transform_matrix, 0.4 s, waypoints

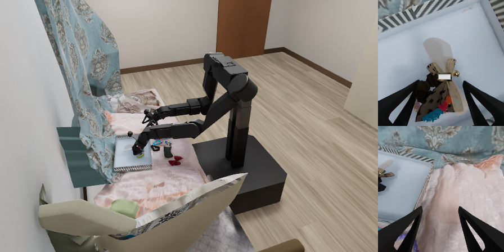R 603 -270 70, 81 -9 -58, -1 -99 13, 72. L 694 -71 29, 39 -26 -88, -56 -83 0, 86. Base. Camera 844 1425 1220, -27 -78 -56, -95 32 0
right matrix: 0.581 -0.010 0.813 0.603 0.104 -0.991 -0.086 -0.270 0.807 0.135 -0.575 0.070; gripper: 0.072
left matrix: 0.734 -0.559 0.387 0.694 -0.495 -0.829 -0.260 -0.071 0.466 0.000 -0.885 0.029; gripper: 0.086
base: 0.000 0.000 0.000

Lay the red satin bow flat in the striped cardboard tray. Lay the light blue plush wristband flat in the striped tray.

right matrix: 0.782 -0.050 0.622 0.538 0.009 -0.996 -0.091 -0.231 0.624 0.076 -0.778 0.070; gripper: 0.073
left matrix: 0.769 -0.485 0.417 0.690 -0.432 -0.874 -0.222 -0.065 0.472 -0.009 -0.882 0.090; gripper: 0.081
base: 0.000 0.000 -0.002
